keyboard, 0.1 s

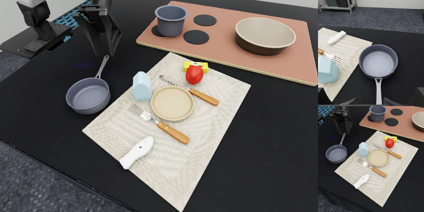R -173 294 416, -9 52 -85, -98 8 16, 47. Camera 374, -2 81 58, 100 2 0

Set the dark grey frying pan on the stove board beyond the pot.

> r1
